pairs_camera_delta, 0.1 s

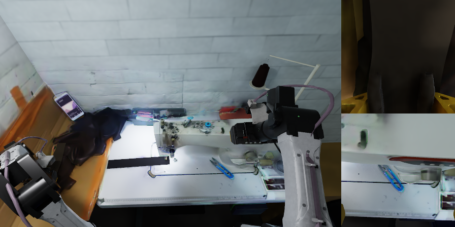R 275 77 624, -2 25 97, 100 -6 3, 94. L -544 303 779, -8 71 70, 99 -1 13, 46. Camera 821, -1 -68 -73

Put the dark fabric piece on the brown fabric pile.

R: position x=+0 y=+0 z=+0 rotation rx=+0.1 ry=+0.0 rz=+0.0 | L: position x=+0 y=-3 z=-2 rotation rx=+0.3 ry=-0.3 rz=+0.3 grip=-3
